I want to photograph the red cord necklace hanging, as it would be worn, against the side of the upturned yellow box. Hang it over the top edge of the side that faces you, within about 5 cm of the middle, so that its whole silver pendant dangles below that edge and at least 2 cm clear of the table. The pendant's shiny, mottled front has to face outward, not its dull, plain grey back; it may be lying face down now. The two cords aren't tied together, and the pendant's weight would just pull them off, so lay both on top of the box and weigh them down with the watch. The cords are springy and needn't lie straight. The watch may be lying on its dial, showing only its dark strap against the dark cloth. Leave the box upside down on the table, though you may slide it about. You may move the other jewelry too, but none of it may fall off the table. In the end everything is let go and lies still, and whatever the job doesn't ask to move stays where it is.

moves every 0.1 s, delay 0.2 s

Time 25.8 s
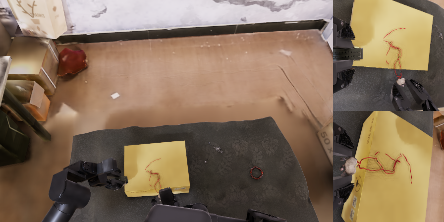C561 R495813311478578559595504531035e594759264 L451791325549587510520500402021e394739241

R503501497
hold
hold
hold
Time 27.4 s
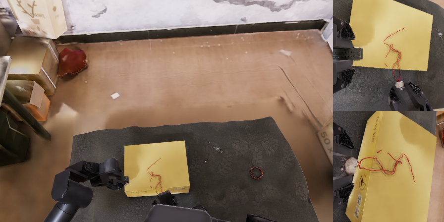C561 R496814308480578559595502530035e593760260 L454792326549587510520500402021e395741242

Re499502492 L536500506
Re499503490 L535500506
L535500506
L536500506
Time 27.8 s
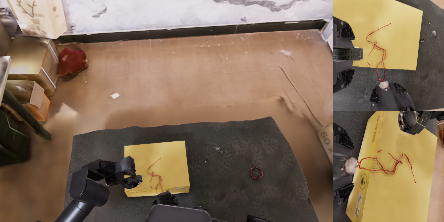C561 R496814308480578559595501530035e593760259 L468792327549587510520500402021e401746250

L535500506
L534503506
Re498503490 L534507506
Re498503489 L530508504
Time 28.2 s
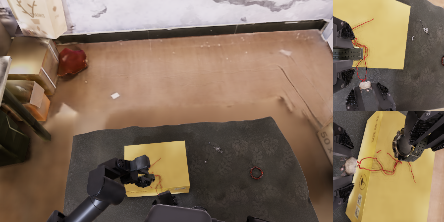C561 R496814308480578560595501530035e593761258 L483793329549587510520500402021e409750258

L517519503
L506531502
L501523498
L501512498
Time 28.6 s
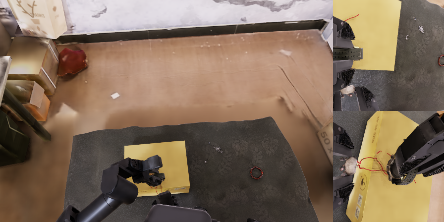C561 R496814308480578559595502530035e592761256 L492798330549586511519501402021e415753261

Re498503489 L501508501
Re497503488 L500509500
L500507499
R500503501508500503500 L499504500
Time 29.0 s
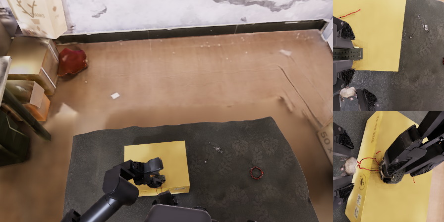C561 R496814308480578560595501530035e592762254 L493804330549587510519500402021e417755259

R500507502515500505500 L499503500
R502514493514499505500 L499503499
R501514494514499505500 L500503498
R501514495514499505500e502501475 L500503498
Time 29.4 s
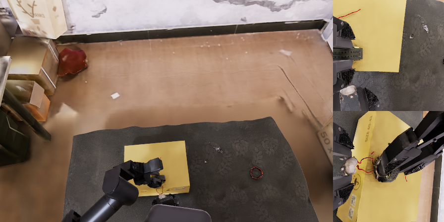C561 R496814310476566571595502530035e594762250 L493805330549586511519501402021e417755258

R501514495514500505500e497502476 L500503498
R502515496514501504500 L500502499
R501516498515500504500 L500502499
R501516499514499504500 L500502498
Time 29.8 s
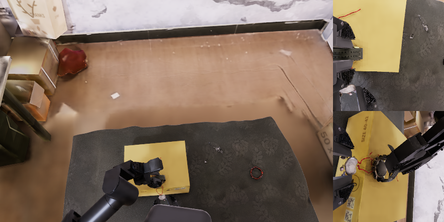C561 R496817310471545584595503530035e595762242 L493805330549586511520501402021e417755258

R502516500511500503500 L499502498
R501514500509500502500 L499502498
R500510498505500500500 L500502498
R501510499504500499500 L500502498
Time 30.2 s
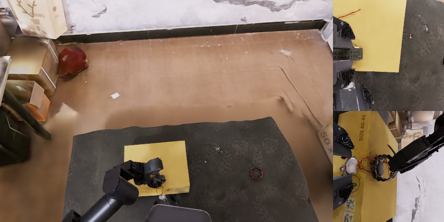C561 R496820311469525592595504531035e589764240 L493805330549586511520501402021e417755258

R499507500506500501500 L500502499
R500509501507500501500 L500502499
R501510501507500501500 L500502499
R502509501505500500500 L499501499
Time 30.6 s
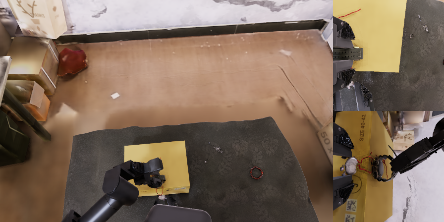C561 R495822312468516593595504532035e583765240 L493805330549586511520501402021e417755258

R502507500 L499501499
R501504499 L500501499
R499503499
R499503499
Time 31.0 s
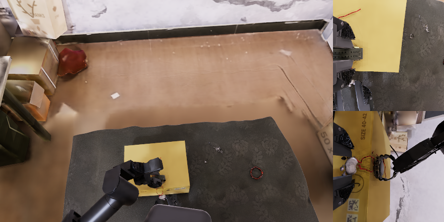C561 R496824312468510594595503532035e578766241 L493805330549586511520501402021e417755258

R500502499
R500502498
hold
hold
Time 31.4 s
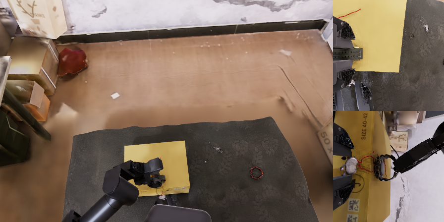C561 R496824312468510594595502532035e577767240 L493805330549586511520501402021e417755258

hold
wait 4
R500500500500500500524 L500501499499500500529
R500500500500500500524 L500501499499500500529
R500500500500500500519 L500499500500500500522
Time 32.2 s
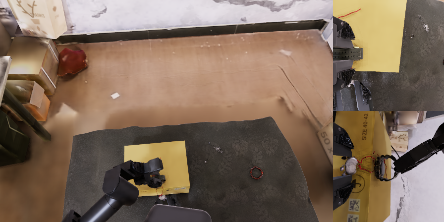C561 R496824312468510594595502532037e577767240 L493805330549587510520500402023e417755258

R500500500500500500509 L500497502501500500509
L500497502
L500498502
L500498502
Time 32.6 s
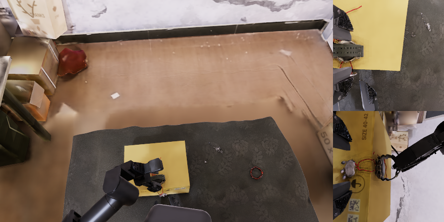C561 R496824312468510594595502532058e577767240 L493806329549587509520499402048e417755258

L500498502
R505498490 L493487499
R509496480 L486476497
R521488475 L477468498
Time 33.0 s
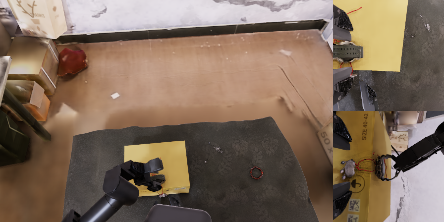C561 R496824312468510594595502532059e579766239 L492805329549587509520499402048e416754259

R529479474 L472465496
R519485485 L476473498
R503494494 L484483499
R498498499 L490489498
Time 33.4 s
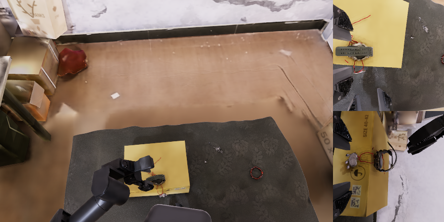C561 R504819303468510594595501532059e588764235 L483793328549587509520499402048e410750258

L492491498
L494494498
L495495498
L496496498
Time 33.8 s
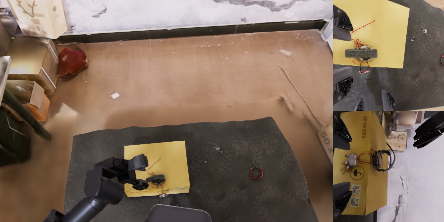C561 R504818302468510594595502532059e590763235 L479788328549587510520500402048e406748258

L496496498
L496497498
L496497498
L497498498
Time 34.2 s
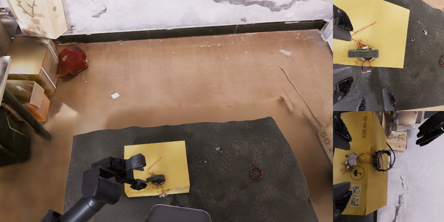C561 R504818302468510594595502532059e590763235 L477786327549587510520500402048e405747257

L499499499
hold
hold
hold
